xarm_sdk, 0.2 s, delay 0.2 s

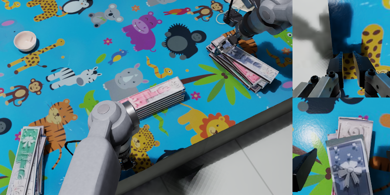R 647 -366 66, 34 8 -94, 23 -97 0, 99. L 442 86 22, 0 -13 -99, 100 1 0, 15. Camera 100 200 1015, 45 -23 -86, -45 -89 0
right.set_servo_cartesian([646.8, -365.9, 66.2, -179.9, -20.2, 13.3])
right.set_gripper_position(839)
left.set_servo_cartesian([441.8, 86.2, 21.9, 179.9, 7.2, 90.4])
left.set_gripper_position(125)

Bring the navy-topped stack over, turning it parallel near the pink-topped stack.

right.set_servo_cartesian([646.8, -366.5, 20.8, -180.1, -20.1, 13.5])
right.set_gripper_position(505)
left.set_servo_cartesian([441.8, 86.1, 21.9, 179.9, 7.2, 90.4])
left.set_gripper_position(121)
